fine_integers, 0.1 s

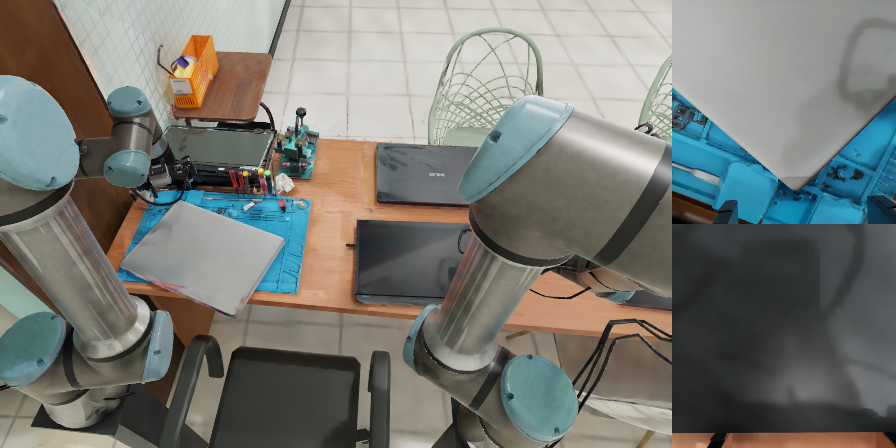R 348 -446 9, -1 5 -100, 100 5 -1, 87. L 487 377 75, 14 6 -99, -44 90 -1, 80. Camera -219 -116 887, 61 6 -79, 9 -100 0
34822,-44555,854,-21337,-22459,-510,8696,48712,37687,7501,-6773,29077,448,8010

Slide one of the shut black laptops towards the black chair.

35143,-43632,1081,-21325,-22486,-537,8759,48711,37687,7498,-6757,29076,447,7977
